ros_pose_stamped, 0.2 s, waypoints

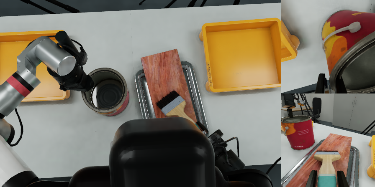R 172 -196 154, 82 55 -12, 56 -83 0, 33. L 341 214 179, -3 -20 -98, -17 -96 20, 10. Camera 155 6 1147, 16 -1 -99, -5 -100 0
right_pose: {position: {x: 0.1717, y: -0.1963, z: 0.1543}, orientation: {x: -0.717, y: -0.217, z: -0.634, w: 0.194}}
right_gripper: {position: 0.0332}
left_pose: {position: {x: 0.3413, y: 0.2141, z: 0.1793}, orientation: {x: 0.991, y: -0.085, z: -0.008, w: 0.102}}
left_gripper: {position: 0.0102}

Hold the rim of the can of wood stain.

right_pose: {position: {x: 0.1661, y: -0.1993, z: 0.1396}, orientation: {x: -0.738, y: -0.228, z: -0.607, w: 0.187}}
right_gripper: {position: 0.0000}
left_pose: {position: {x: 0.3412, y: 0.2141, z: 0.1794}, orientation: {x: 0.991, y: -0.084, z: -0.008, w: 0.102}}
left_gripper: {position: 0.0000}
